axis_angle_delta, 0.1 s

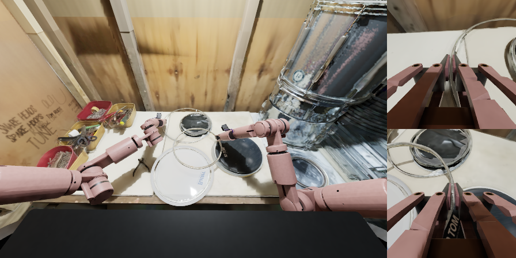R 545 -137 68, 56 27 -79, 43 -90 0, 6. L 722 214 22, 77 2 -64, -1 -100 -4, 6. Base. Camera 59 1 643, 69 0 -73, 1 -100 0

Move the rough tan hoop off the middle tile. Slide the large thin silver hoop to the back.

right position: 4.3 -2.2 0.0; rotation: 0.01 0.02 -1.00 3.7; gripper: 0.0
left position: -0.7 3.2 0.0; rotation: 0.00 -0.03 1.00 2.1; gripper: 0.0
base: 0.0 0.0 0.0
